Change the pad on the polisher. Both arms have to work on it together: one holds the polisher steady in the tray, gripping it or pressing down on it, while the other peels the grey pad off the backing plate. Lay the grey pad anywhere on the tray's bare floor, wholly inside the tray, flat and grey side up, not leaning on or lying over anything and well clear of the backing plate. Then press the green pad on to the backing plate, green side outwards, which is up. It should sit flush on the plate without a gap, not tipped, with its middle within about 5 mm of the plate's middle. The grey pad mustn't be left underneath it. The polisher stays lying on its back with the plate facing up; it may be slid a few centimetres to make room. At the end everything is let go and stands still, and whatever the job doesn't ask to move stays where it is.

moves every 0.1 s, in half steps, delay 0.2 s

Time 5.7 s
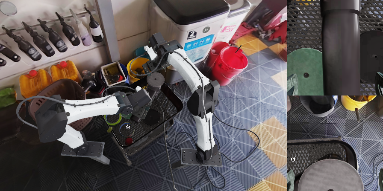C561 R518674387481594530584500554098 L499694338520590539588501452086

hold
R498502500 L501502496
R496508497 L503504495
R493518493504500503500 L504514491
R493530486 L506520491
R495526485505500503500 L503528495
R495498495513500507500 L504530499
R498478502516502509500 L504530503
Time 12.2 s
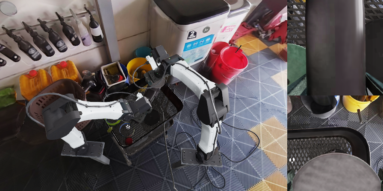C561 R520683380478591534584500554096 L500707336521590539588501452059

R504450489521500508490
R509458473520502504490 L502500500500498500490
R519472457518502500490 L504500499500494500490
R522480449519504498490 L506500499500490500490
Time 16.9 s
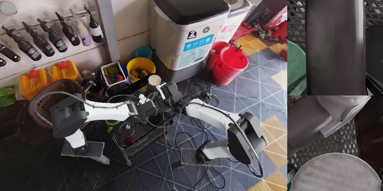C561 R534697352482583553585485551096 L503707334515590541592502462059

R496534511501500496490 L503496507
R498532512499502494490 L503496507
R500532508498502491490 L503498505
R501532504498500491490 L503496507
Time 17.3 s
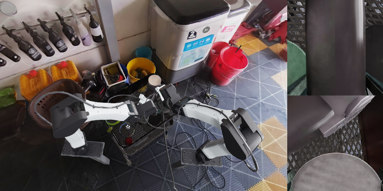C561 R533702353483583554585485550096 L503707334515590541592502462059

R501528504498500491490 L503498507
R499524504497500493490 L503496507
R501528504498500491490 L503496507
R499524504497500493490 L503496507
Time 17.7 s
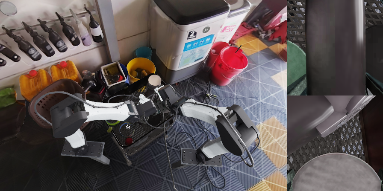C561 R534705354486583554585483550096 L503707334515590541592502462059

R499518504497500493490 L503496507
R499514504 L503496507
R499510504 L503496505
R497510504 L503496505
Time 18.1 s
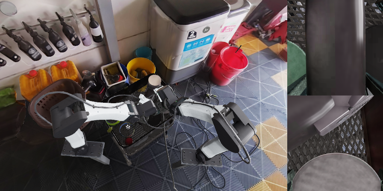C561 R534707354488584553585481549096 L503707334515590541592502462059

R497508504 L503496507
R497508504 L503498507
R498508502 L503496505
R498508502 L503496505
R498508502 L503496507
R498508502 L503496507
R498508502 L503496507
R497506504 L503496505
R497502504 L503496505
R497498505 L503496507
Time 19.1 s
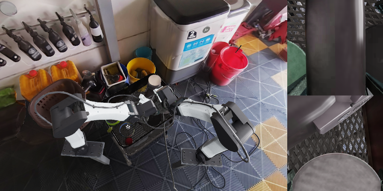C561 R534709353489585552585480550096 L503707334515590541592502462059

R497496505 L503496507
R497496505 L503496507
R497496505 L503496505
R497496505 L503496505
R497496504 L503496505
L503496505
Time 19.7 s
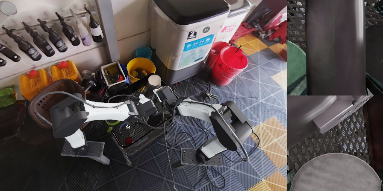C561 R534709354489585552585480550096 L503707334515590541592502462059

L503496505
L503496505
L503496505
L503496505
R500500500500500500514 L503496505500498498525
L503496505500498498525
L501496504500498498522
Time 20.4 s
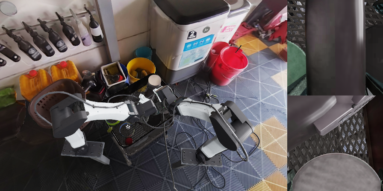C561 R534709354489585552585480550096 L503707334515590541592502462060

L503498495
L504500489
L502500488
R500498500 L502500488
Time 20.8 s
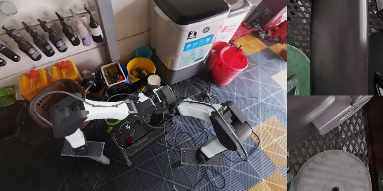C561 R534709354489585552585480550097 L503707336516589542593501464083

L502500488
R500492498 L500494488
R501488496502500502500 L501488486
R501478494501498506500 L499468484
R500468490502498509500 L498450479
R500450488502498513500 L493422476
R501442486502498513500 L485406474
R503434484498498510500 L462398474
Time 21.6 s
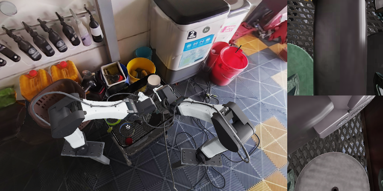C561 R533706354487583554585481549097 L503703336516589543593501464083

R501426484496498507500 L444398472494502507500
R499420485495496505500 L415404475494502509500
R497420483493494503500 L396408481494502511500
R494440478490490500500 L391426484492504511500
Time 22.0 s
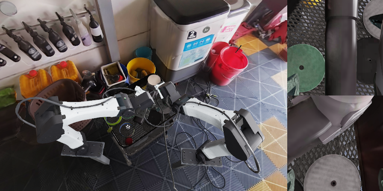C561 R532695354483581556585483550097 L500687336519587545593498464083

R489460473488486498500 L401442484492508511500
R486474471487482495500 L414456481490512510500
R487484471489484496500 L443476478488512510500
R477488473488478498500 L445476481488514508500
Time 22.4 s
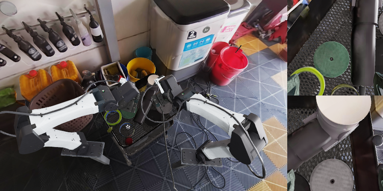C561 R530684355481581556584484552097 L483673338517587547595499468083

R469494473487474495500 L440474484489514506500
R458494473487470495500 L427466489491512504500
R466500477489474496500 L446470485494514501500
R466504475487472495500 L450470484492516500500
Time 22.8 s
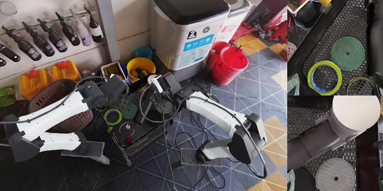C561 R526681353477582552578484560097 L472670339514588545595501468083

R463506472485470493500 L446474487491518502500
R451502472485466495500 L432468492492516500500
R460502474487472495500 L454472487492516498500
R463506472487470495500 L458472485492520498500
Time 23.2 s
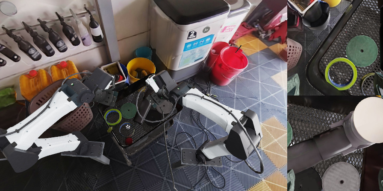C561 R520679352473585546570484570097 L460665341513588545595502469083

R461506472487470495500 L458472487492522498500
R453506470485464493500 L442468492492518498500
R463506472487470495500 L462472486495520497500
R465508471487470495500 L466470485495524495500
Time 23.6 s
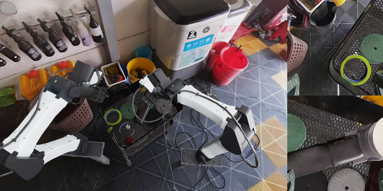C561 R513679351469586540559485579097 L448661343512589545595503470083

R464510468485470495500 L464470487493524494500
R453510468485466493500 L448464494495520493500
R463512470485472495500 L473474493495522493500
R460514467483466493500 L477478493493526493500
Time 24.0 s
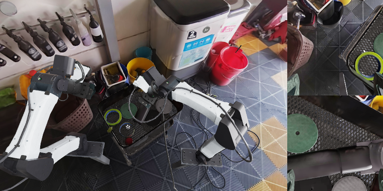C561 R506678349466588533547486587097 L436656345511588545595504470083

R452516464481460492500 L475476495493526493500
R453514468483464493500 L478474500496522491500
R447518461481458492500 L488478498496522491500
R446520456480452490500 L501482494496524489500
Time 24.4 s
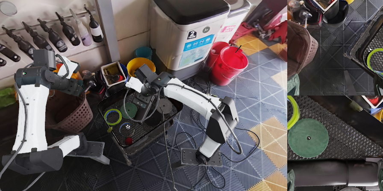C561 R498679348464590525533487593097 L425652346510589545595505469083

R433520456480446490500 L509484494496520487500
R432526452478444489500 L517490495496516487500
R447536449478450487500 L528494493498516487500
R461542451478456487500 L530494494498512487500
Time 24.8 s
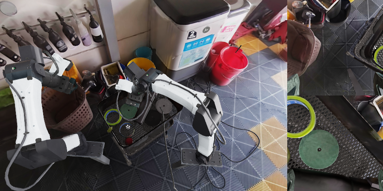C561 R486680347463592514512490599097 L419650347512589543594505465083

R480552455480466490500 L527494495498510489500
R491554462481476492500 L527494495498510489500
R500544467483484493500 L527494495498510489500
R504542472485490495500 L527494495498508489500
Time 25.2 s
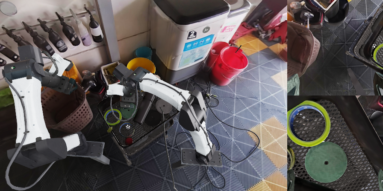C561 R478685344466594503492494599097 L419650346513589543593504463083

R505544475486492497500 L527494495498508487500
R505544475486494497500 L527494495498508487500
R505542476486496497500 L527494495498508487500
R502532478488496500500 L527494495498508489500
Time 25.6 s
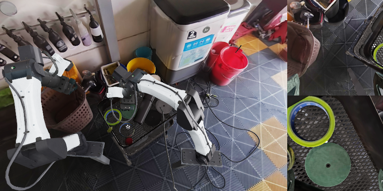C561 R477690343467594500488496599097 L419650346513589543593504463083

R502532478488496500500 L527494495498508489500
R507536477486496497500 L523494497498508489500
R507538477486496497500 L521494498500506492500
R507534477486496497500 L521494498500506492500
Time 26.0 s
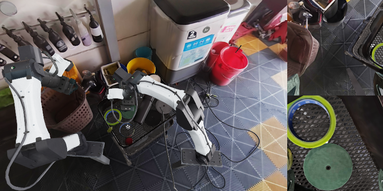C561 R477692343467594500487496599097 L420650346514589542593503463083

R507534477486498497500 L520496500500506492500
R507530477486498497500 L518496500500506492500
R507526477486498497500 L518496500500506492500
R509524477486498497500 L518496500500506492500
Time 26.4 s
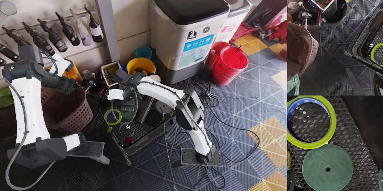C561 R477694343466594500487495599097 L420649346515589542593503462083

R509524475487498495500 L518496500500506492500
R509524475487498495500 L518496500500506492500
R509524475487498495500 L518496500499506494500
R509524475487498495500 L518496500499506494500
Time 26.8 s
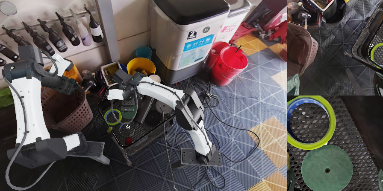C561 R477694343466594500487495599097 L421649346515589542592502462083

R509524475487498495500 L518496500499506494500
R511524476487498495500 L516496499499504494500
R509524475487498495500 L516496499499504494500
R508520479489498496500 L515496499499504494500
R506516481488498498500 L515496499499504494500
R508514481488498498500 L515496499499504494500
R508514481490498498500 L515496499499504494500
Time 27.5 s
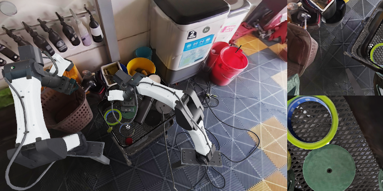C561 R477695342467594499487497599097 L421649346515589542592502462083

R507514483491498496500 L515496499499504494500
R507514483491498496500 L513498498499504496500
R507512485490498498500 L508500500
R507512485490498498500 L504500499
